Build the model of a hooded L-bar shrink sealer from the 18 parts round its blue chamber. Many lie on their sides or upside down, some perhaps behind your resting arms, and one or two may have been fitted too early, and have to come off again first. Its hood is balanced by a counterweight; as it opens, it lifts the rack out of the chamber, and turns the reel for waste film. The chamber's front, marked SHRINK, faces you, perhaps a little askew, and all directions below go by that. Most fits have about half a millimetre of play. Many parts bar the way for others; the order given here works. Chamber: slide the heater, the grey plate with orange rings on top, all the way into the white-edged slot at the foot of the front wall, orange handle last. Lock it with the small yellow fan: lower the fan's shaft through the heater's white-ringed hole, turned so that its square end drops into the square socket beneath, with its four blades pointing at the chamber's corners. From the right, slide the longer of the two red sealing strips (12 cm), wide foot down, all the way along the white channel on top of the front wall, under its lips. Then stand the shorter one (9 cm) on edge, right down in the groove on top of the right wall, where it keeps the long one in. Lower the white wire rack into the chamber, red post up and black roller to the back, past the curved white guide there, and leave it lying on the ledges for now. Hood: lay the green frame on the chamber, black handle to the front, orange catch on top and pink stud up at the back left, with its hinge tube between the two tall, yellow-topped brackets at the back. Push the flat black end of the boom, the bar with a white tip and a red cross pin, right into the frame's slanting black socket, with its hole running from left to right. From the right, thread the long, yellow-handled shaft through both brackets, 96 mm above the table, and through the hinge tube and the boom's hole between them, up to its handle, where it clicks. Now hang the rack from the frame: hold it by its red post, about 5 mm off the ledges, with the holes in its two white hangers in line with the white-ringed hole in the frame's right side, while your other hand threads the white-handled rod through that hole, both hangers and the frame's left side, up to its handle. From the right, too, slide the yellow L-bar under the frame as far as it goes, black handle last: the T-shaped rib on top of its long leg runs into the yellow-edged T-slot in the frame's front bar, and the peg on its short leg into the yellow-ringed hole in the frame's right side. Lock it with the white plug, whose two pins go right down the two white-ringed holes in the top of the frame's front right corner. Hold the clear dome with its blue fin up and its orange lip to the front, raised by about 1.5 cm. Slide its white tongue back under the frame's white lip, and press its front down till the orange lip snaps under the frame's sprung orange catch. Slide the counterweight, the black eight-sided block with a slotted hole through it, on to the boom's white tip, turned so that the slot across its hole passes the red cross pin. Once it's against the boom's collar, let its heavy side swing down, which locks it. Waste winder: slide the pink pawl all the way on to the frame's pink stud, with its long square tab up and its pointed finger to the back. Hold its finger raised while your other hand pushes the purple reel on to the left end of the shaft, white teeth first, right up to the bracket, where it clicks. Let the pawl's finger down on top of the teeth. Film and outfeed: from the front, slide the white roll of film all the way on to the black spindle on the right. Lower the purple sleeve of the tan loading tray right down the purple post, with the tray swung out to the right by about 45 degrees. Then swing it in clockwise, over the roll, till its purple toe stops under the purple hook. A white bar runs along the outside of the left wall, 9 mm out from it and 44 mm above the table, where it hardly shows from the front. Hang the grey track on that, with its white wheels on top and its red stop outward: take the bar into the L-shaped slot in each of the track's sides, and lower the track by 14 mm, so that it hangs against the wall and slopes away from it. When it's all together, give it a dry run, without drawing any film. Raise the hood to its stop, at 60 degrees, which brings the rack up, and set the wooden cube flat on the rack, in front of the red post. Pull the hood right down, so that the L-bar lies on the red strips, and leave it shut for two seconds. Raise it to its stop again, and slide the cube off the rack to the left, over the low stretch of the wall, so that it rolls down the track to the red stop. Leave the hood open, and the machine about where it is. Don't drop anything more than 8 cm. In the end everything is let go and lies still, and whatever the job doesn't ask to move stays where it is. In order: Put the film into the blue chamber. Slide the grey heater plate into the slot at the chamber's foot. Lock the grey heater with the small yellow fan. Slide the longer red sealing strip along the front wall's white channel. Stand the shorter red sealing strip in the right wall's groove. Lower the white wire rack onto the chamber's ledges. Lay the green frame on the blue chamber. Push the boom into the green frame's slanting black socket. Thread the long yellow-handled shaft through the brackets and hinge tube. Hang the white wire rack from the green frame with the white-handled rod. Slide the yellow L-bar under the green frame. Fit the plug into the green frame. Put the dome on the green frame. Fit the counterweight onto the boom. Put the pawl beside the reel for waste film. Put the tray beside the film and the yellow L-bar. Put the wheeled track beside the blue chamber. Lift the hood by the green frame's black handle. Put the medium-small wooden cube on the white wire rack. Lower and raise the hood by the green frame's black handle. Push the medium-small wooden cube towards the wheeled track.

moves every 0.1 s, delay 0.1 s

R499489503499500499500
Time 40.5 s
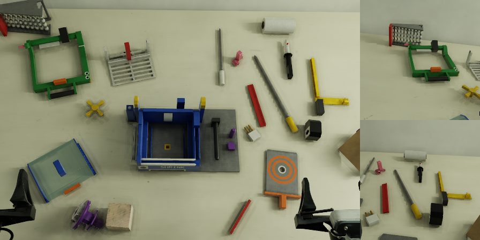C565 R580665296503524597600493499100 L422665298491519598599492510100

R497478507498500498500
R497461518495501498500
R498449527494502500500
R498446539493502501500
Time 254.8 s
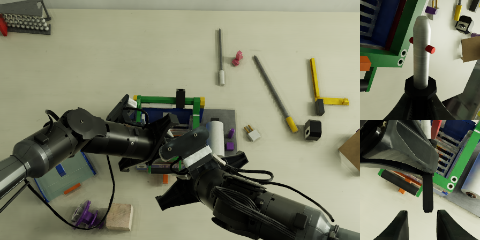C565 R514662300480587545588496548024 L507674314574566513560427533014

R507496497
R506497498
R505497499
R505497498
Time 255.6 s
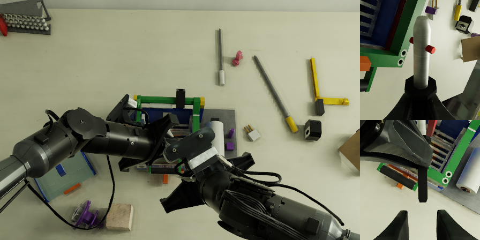C565 R515661299481588544588495548024 L507674314574566513560427533014

hold
hold
L502495507503502500490
L503489515507503500490
L506482525513506500490
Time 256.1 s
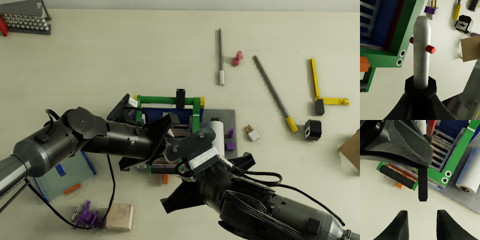C565 R515661299481588544588495548024 L508672316575565513560425528014

L507477532518508501490
L505480529515507501490
L504481531516508502490
L503482534517508503490
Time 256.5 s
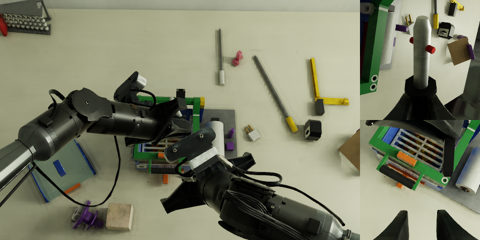C565 R515661299481588544588495548024 L510666325576563517562422512014

L502486529515507503490
R504504510499501498500 L501487531515507503490
R508508519499503495500 L501488536516508504490
R508508520499503495500 L500490532514506504490
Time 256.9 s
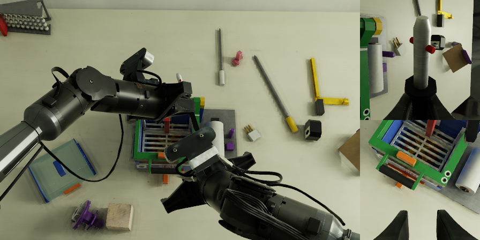C565 R516662301482588544588494547024 L512661336576561521564423493014

R512512526498504493500 L498492532514506504490
R517516531497504491500 L498495533513506505490
R521519536497505489500 L497496536514507505490
R516515526498503491500 L496498527511504504490
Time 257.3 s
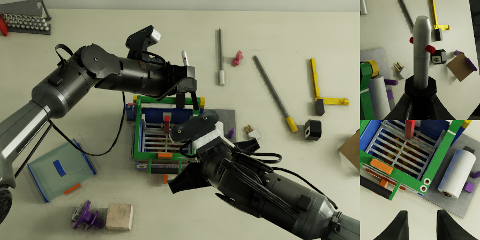C565 R521665310491590543589488544024 L513660346575561524566428477014

R518515525497503492500 L495503527510505505490
R521516528496504492500 L494507531511506507490
R526518533495505491500 L493510537512507508490
R520515524496504493500 L493507528509504506490
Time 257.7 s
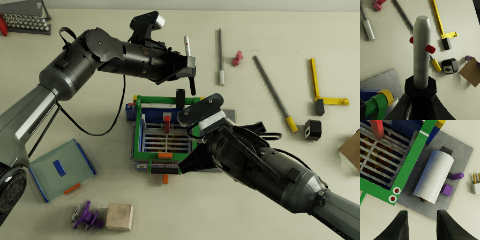C565 R528669318500592540590482541024 L512662356574563525567435464014

R522516522496503493500 L492513527509504506490
R525517523495503493500 L491519529509505508490
R530519527494504492500 L490524534510507509490
R523516521495503494500 L491519526507505508490
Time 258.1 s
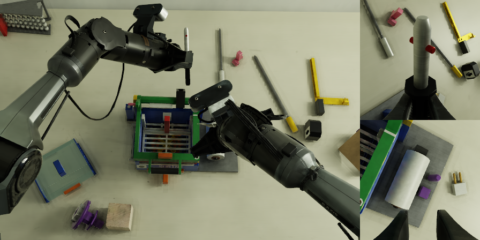C565 R535674325508593535589477539024 L511669365571566526569444454014

R524516519495503495500 L493509515505503504490
R528518520494504495500 L496500507503501502490
R534520523493505494500 L498495504
R525516518495503495500 L498495504
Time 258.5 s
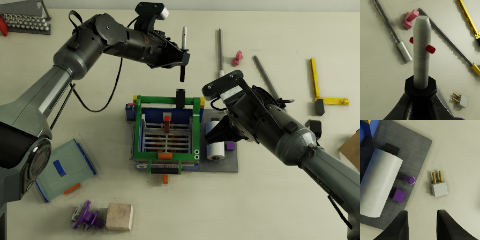C565 R544678332515594530590475537024 L510672368569568526570448450014

R527516515495503496500 L498496503
R531518515494503496500 L498496503
R537521518493504495500 L498497503
R528517514494503496500 L498497502
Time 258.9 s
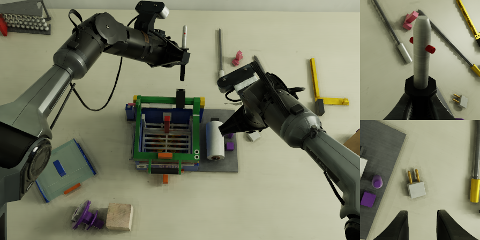C565 R554683336520595524589473535024 L509672368569568526570449450014

R528517512494503497500 L498498502
R532518511493503497500 L499498501
R536520511492504497500
R529517509494503498500
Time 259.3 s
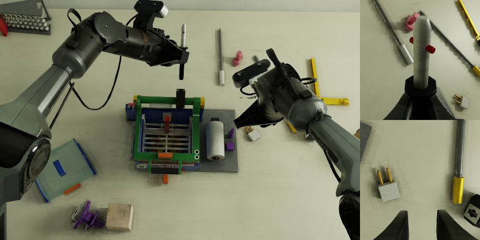C565 R563687340523596517590472535024 L509672368569568526570449450014

R525515506495503499500
R522513504495502499500
R521513504495502499500
R518512504496502499500
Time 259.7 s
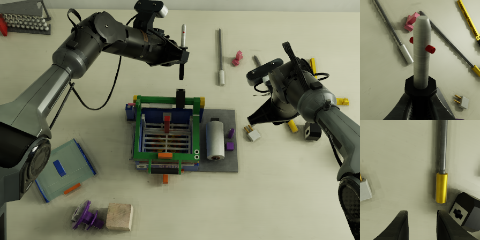C565 R571691342525596512590473534024 L509672368569568526570449450014

R516511503496502499500
R513509502497502500500
R512508501497502500500
R511508501497502500500
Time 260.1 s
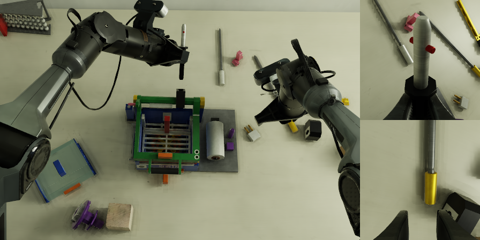C565 R575693343525596509590473534024 L509671368569568527570449450014

R511508501497502499500
R511509501497502499500
R508508500497502499500
R506506500
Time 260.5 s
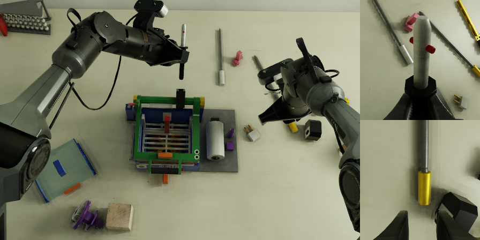C565 R577694343525596507590474533024 L509671368569568527570449450014

R505505500
R504504499
R504504499
R504504499
R504504500
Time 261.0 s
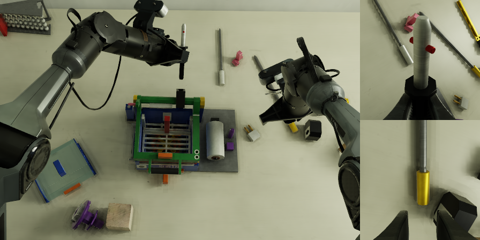C565 R577694343526596506591474533024 L509671368569568527570449450014

R502502500
hold
hold
hold
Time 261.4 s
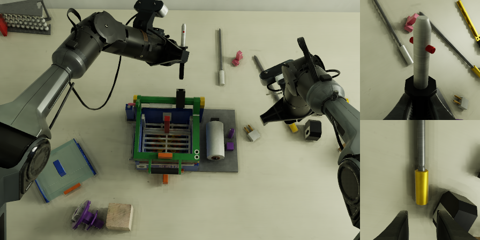C565 R578695343526596505591474533024 L509671368569568527570449450014

R502508501
R505516501
R507525502501499500500
R509532503
R508530503
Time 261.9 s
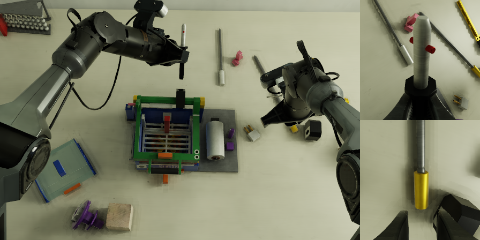C565 R580701343526596504590474534024 L509671368569568527570449450014

R506526503
R505520502
R504517501
R503511500
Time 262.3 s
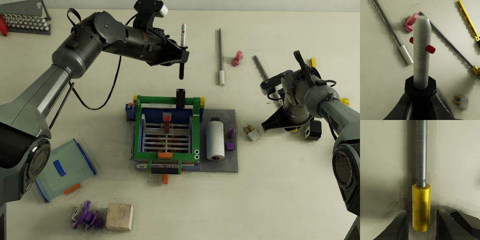C565 R582708344526596505590474534024 L509671368569568527570449450014

R501507500
R500504500
R500503500
R500503499
R500503500501500501487
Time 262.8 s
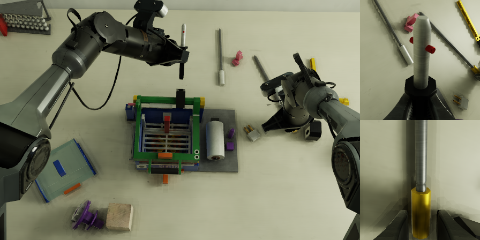C565 R582709344526596505590474534024 L509671368569568527570449450014

R500503499501500500487
R500501499501500500493
hold
hold
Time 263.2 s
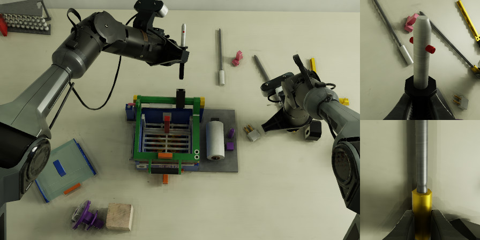C565 R582709344526596506590473534015 L509671368569568527570449450014

hold
R500501499499500500485
R499501499499500500485
R500501499499500500486
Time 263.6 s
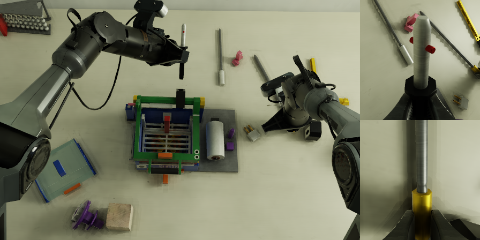C565 R582709344526596507590473534015 L509671368569568527570449450014

R500500499499500500486
R500501499499500500487
R500491499
R499481499
R499469500
R499457502
R499463506503500501490
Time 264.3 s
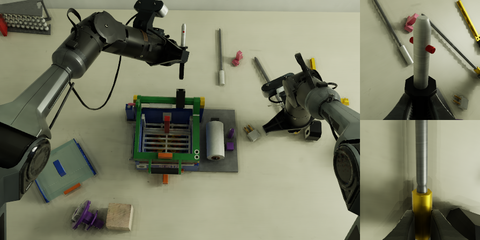C565 R582705342526596503590474534015 L509671368569568527570449450014

R498474507504500501490
R499485505503500501490
R499488505
R499488505
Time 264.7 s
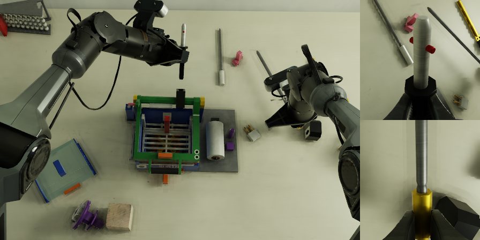C565 R582701342526597504590474534015 L509671368569568527570449450014

R499488505
R500490505
R500494504
R500497502
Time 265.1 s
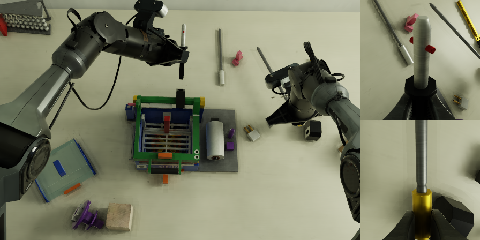C565 R582699344525597506591474534015 L509671368569568527570449450014

hold
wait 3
R492500500501501504490 L501507493
R484500499501501508490 L502513486499500499490
R471498499503502515490 L502512488
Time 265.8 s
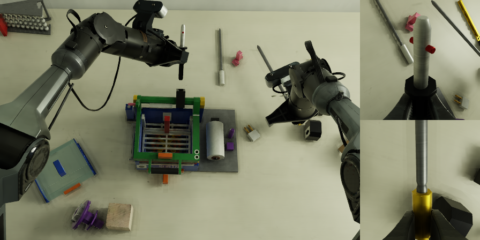C565 R580698343523597506592477533015 L508673367568568527571449451014

R461496498503503520490 L503507493
R455492499505504523490 L504501497
R453491500505504524490 L503499498
R468495500504503516490 L503499498
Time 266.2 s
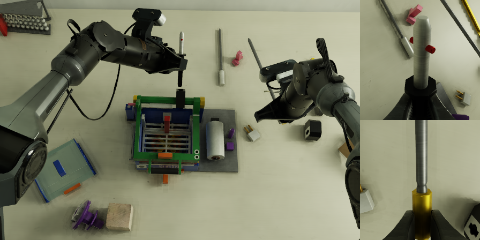C565 R567695343500600509596497527015 L508674366568568527570448451014

R468492502505503516490 L503500498
R465489503506503518490 L502500498
R472492502505502514490
R470488504505503515490
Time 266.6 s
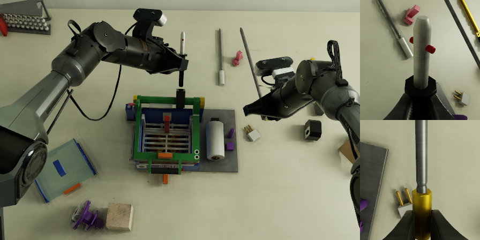C565 R557691344481597515596515523015 L509674365569567527570448451014

R467484505506504517490
R474487504505503514490
R473483506506504515490
R471479507507505517490
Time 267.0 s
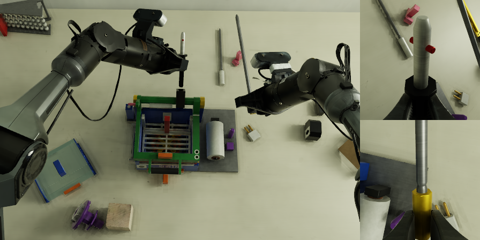C565 R550686345468592521594528521015 L509674365569567527570448451014

R477485506506504513490
R478482507506504513490
R480482507506504513490
R480482506506505513490
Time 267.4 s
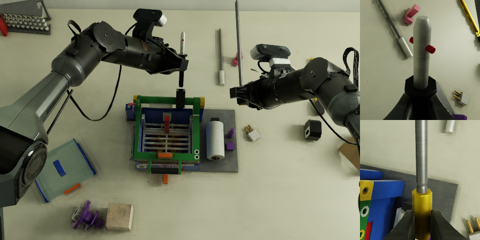C565 R542680348455585528589542518015 L509674365569567527570448451014

R486488505505504509490
R489490504504503507490
R491491504504503506490
R491491503503503506490
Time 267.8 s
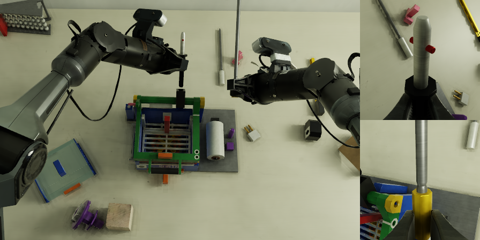C565 R539675349448578534585550517015 L509674365569567527570448451014

R492492503503503505490
R493494503503502504490
R493495503503502504490
R493495502502502504490
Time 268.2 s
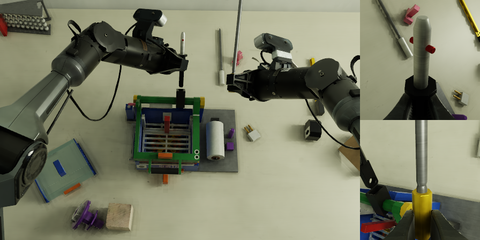C565 R537671350444574538582554516015 L509674365569567527570448451014

R493495502502502504490
R495497501502502503490
R496500501
R497502500
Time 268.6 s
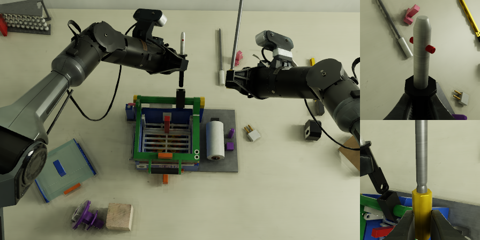C565 R536669351442571540581557516015 L509674365569567527570448451014

R498503500
R498503500
R498503500
R498502500
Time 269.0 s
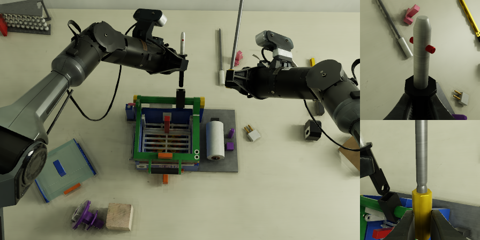C565 R535670351442571540581557516015 L509674365569567527570448451014

R499502500
R499501500
hold
hold
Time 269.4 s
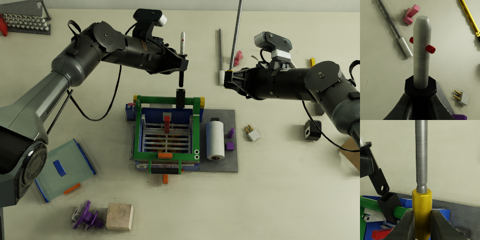C565 R535670351442571541581557516015 L509674365569567527570448451014

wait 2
R502494495502497498490
R504488490505495496490
R507480481509490493490
R509476473512486490490
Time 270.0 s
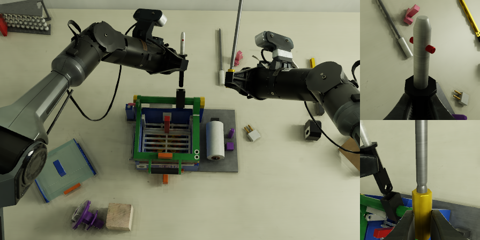C565 R536666349443570543582553522015 L509674365569567527570448451014

R510480470513483487490
R511485471512482485490
R514494476510483484490
R517500481509484483490
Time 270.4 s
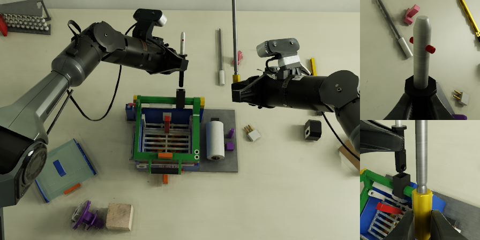C565 R538659341445571543582537544015 L509674365569567527570448451014

R520506486508484481490
R521509489507484480490
R525511493506485479490
R528512497506486479490
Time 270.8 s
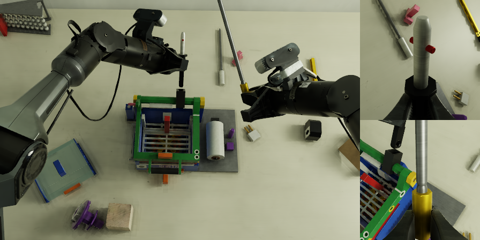C565 R544661337454579540577512563015 L509674365569567527570448451014

R533511501506487479490
R537509504506487478490
R543506506505488478490
R547503508504489478490
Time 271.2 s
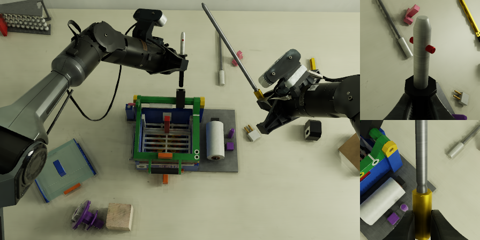C565 R555663338467585541567490574015 L509674365569567527570448451014

R537503506502493484490
R537504506501493484490
R540505506500493483490
R538505505500494485490
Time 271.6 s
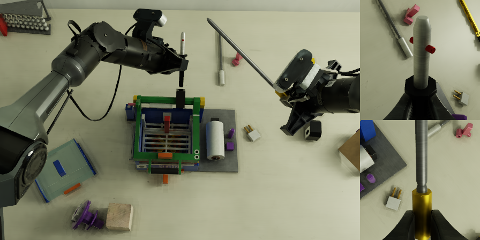C565 R565663340477588542559478578015 L509674365569567527570448451014

R541509506499492483490
R543513507498490481490
R540520510496486480490
R535525511495485481490
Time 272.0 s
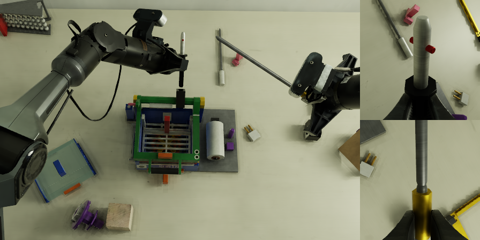C565 R577665342489591540544468584015 L509674365569567527570448451014

R524531512493483482490
R517534513493482483490
R512523512495487489490
R508521511496489491490
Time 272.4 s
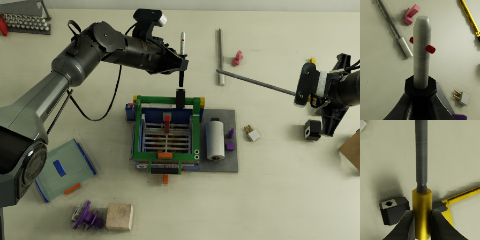C565 R583676345498595531520470593015 L509674365569567527570448451014

R505520511497489492490
R504521510497489492490
R504518509497491493490
R501514507498494495490
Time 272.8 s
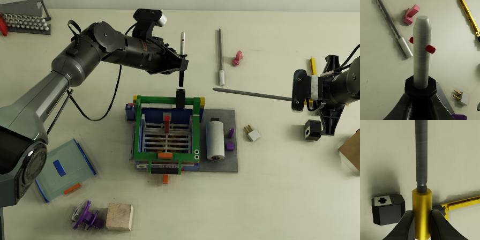C565 R583681346500596528509472596015 L509674365569567527570448451014

R500512506498497496490
R499511505499498497490
R499511504499498497490
R499511504499498498490
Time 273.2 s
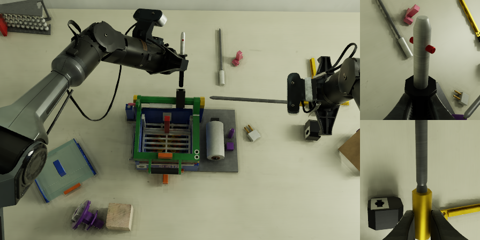C565 R582683348502596528504472596015 L509674365569567527570448451014

R499513502498498498490
R499513501498499498490
R500511500498499498490
R501509499
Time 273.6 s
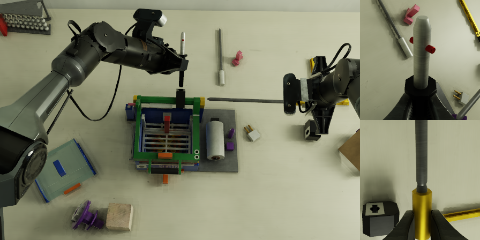C565 R581685349502596528502472596015 L509674365569567527570448451014

R503508499
R503507499
R503507499
R503507499
R502506499
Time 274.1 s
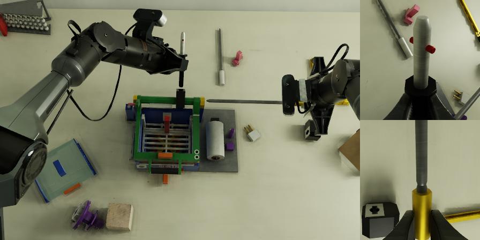C565 R581686349503596527501473596015 L509674365569567527570448451014

R502503499
hold
hold
hold
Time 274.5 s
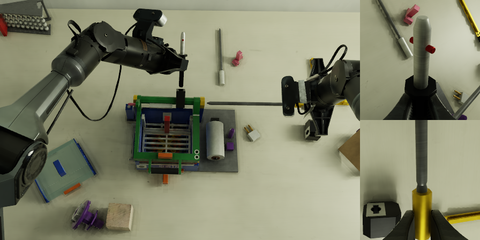C565 R581687348503596527501473596015 L509674365569567527570448451014

R499500500500501500505
R497500499
R495500499
R493500500
R494499500
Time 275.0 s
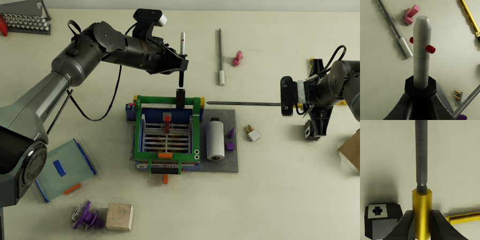C565 R580687348504596526502474596015 L509674365569567527570448451014

R494498500
R495498499
R495497499
R494498499
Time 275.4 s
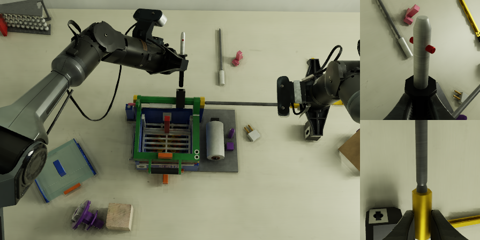C565 R579687348504596526502474596015 L509674365569567527570448451014

R493498500
R492498500
R491498500
R490499501
